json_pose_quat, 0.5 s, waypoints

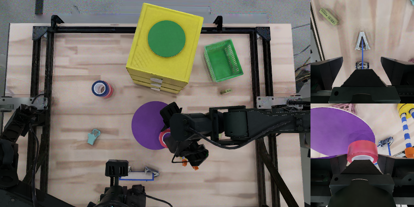R -67 -50 146, -30 53 -79, -86 -52 -2, 58. L -218 109 127, 0 1 -100, 100 -3 0, 78. Camera 1 3 699, 8 -2 -100, 0 -100 2
{"right": {"position": [-0.067, -0.050, 0.146], "rotation": [0.167, -0.826, 0.463, 0.275], "gripper": 0.058}, "left": {"position": [-0.218, 0.109, 0.127], "rotation": [0.002, -0.717, -0.697, -0.003], "gripper": 0.078}}

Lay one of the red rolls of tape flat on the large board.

{"right": {"position": [-0.063, -0.036, 0.143], "rotation": [0.165, -0.821, 0.471, 0.278], "gripper": 0.046}, "left": {"gripper": 0.079}}
